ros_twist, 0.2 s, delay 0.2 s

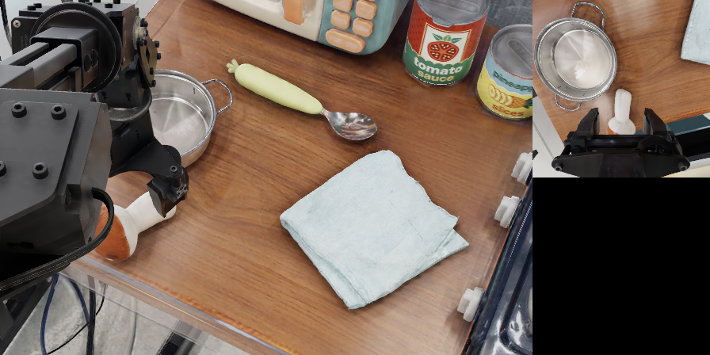R 250 122 63, -1 0 -100, -25 -97 1, 56. Camera -6 -129 597, 47 26 -84, 48 -88 0

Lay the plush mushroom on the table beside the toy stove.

twist: {linear: {x: -0.003, y: -0.002, z: -0.077}, angular: {x: 0.01, y: -0.03, z: -0.02}}
gripper: {position: 0.047}
